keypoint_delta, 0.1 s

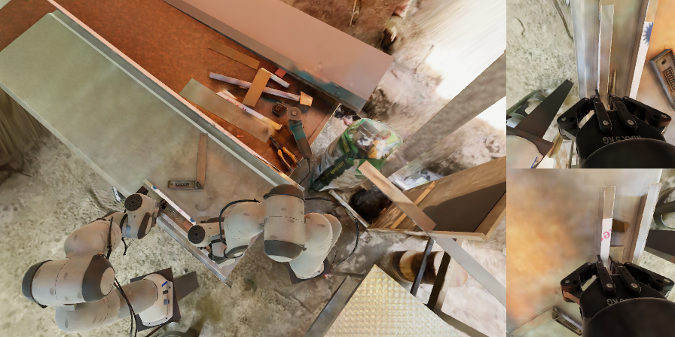R -210 1418 51, 1 100 0, -63 1 -78, 18. L -465 1420 170, 0 100 1, 63 0 77, 19. Camera 1450, 0 96 27, 100 0 0

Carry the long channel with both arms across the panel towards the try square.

R499500502513500517484500481 L501499500515500516487500483
